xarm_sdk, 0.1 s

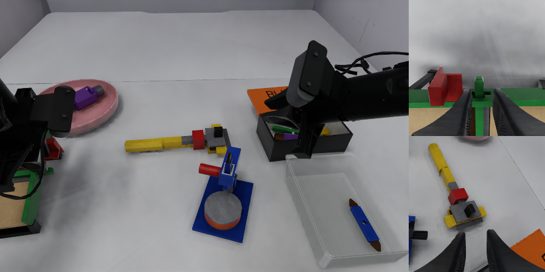R 363 -146 147, 55 62 -55, 83 -35 43, 18. L 314 234 97, 24 3 -97, -96 -11 -24, 19. Camera -2 -16 427, 74 -4 -67, -5 -100 0
right.set_servo_cartesian([362.8, -146.3, 147.2, 142.2, -45.6, 95.9])
right.set_gripper_position(155)
left.set_servo_cartesian([314.5, 233.8, 97.4, -166.0, 0.4, -83.5])
left.set_gripper_position(159)

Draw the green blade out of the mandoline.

right.set_gripper_position(156)
left.set_servo_cartesian([317.5, 233.6, 89.5, -166.0, 0.1, -83.5])
left.set_gripper_position(153)
